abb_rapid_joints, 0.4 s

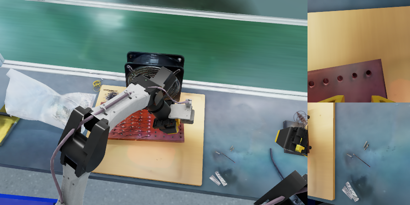R joints -49 99 96 -90 -40 -42, 279 -385 226, 47 46 -76, 0 -86 -52, 94. L joints -29 119 97 -54 29 61, 360 -57 101, -4 -52 -85, -100 5 1, 18. Camera -116 -44 968, 54 7 -84, 13 -99 0
T_ROB_R: MoveAbsJ [-49.1,99.4,96.0,-89.7,-40.4,-41.8], vmax, fine, tool0;
T_ROB_R: g_MoveTo 94.0;
T_ROB_L: MoveAbsJ [-29.0,119.1,97.1,-53.9,28.7,60.5], vmax, fine, tool0;
T_ROB_L: g_MoveTo 17.8;

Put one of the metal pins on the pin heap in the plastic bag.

T_ROB_L: MoveAbsJ [-35.4,129.2,113.1,-62.3,31.9,67.2], vmax, fine, tool0;
T_ROB_L: g_MoveTo 16.2;
